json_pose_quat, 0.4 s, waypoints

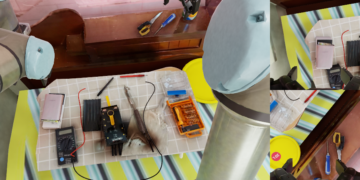R 665 -212 184, 0 0 -100, 74 67 0, 87. L 409 275 177, -20 2 -98, -11 -99 0, 87. Camera 70 -3 840, 41 -6 -91, -7 -100 3
{"right": {"position": [0.665, -0.212, 0.184], "rotation": [0.001, 0.406, 0.914, 0.001], "gripper": 0.087}, "left": {"position": [0.409, 0.275, 0.177], "rotation": [0.005, -0.993, 0.057, 0.101], "gripper": 0.087}}

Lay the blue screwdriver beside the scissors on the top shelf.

{"done": true}
